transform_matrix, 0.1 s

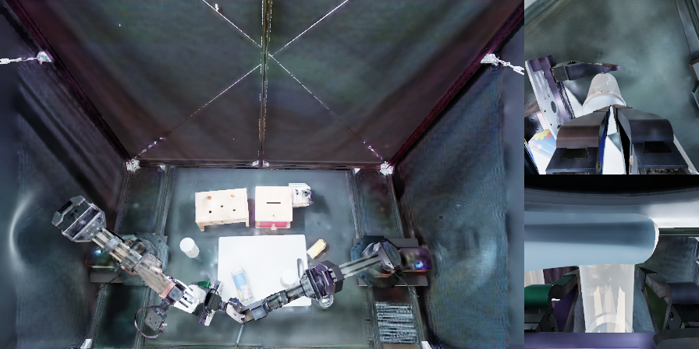R -131 256 57, 33 93 -17, -94 33 0, 62. L -143 253 144, -2 -1 -100, 52 85 -2, 0. Camera -229 18 1237, 45 -2 -89, 1 -100 2
right matrix: -0.061 -0.943 0.328 -0.131 -0.158 0.334 0.929 0.256 -0.985 0.005 -0.170 0.057; gripper: 0.062
left matrix: -0.851 0.524 -0.016 -0.143 0.524 0.851 -0.008 0.253 0.010 -0.015 -1.000 0.144; gripper: 0.000

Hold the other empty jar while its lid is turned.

right matrix: -0.062 -0.941 0.332 -0.133 -0.159 0.338 0.928 0.250 -0.985 0.005 -0.171 0.068; gripper: 0.063
left matrix: -0.852 0.524 -0.002 -0.141 0.524 0.852 0.006 0.256 0.005 0.004 -1.000 0.140
